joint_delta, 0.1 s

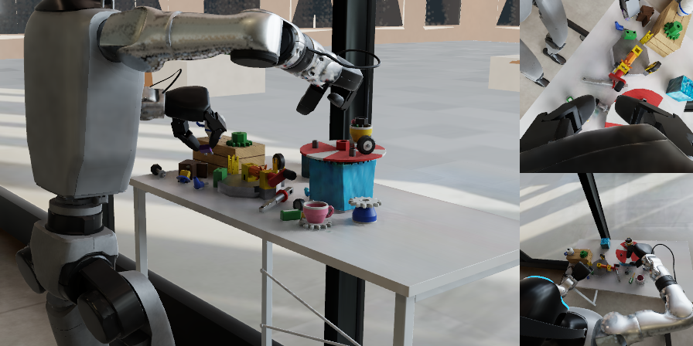R joints -63 -86 74 -3 30 -5 -6, 321 -169 197, -5 64 -76, 86 42 29, 21, tips -25 65 124, -24 92 117, -53 38 50. L joints -60 54 -104 -29 41 62 13, 292 83 98, 36 6 -93, 56 -81 17, 20, tips 21 70 121, 23 94 123, 50 39 48. Camera -589 -1060 372, 65 72 -22, 74 -67 1

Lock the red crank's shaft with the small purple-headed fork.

R500500500500500500500506t500500500i500500500m500500500 L485407686524335538407480t500500500i500500500
